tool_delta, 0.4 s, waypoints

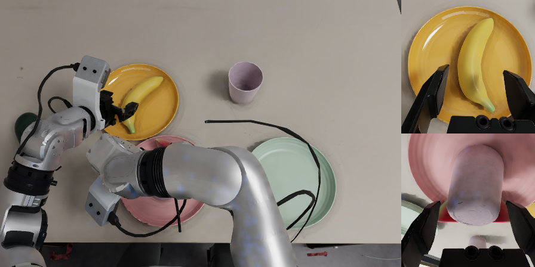R -83 602 151, 26 96 8, -73 14 67, 73. L -167 610 317, 36 67 66, 90 -6 -43, 60. Camera 685, 0 93 37, 100 0 0

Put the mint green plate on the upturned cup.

R498494467488518518501 L500500500500500500499
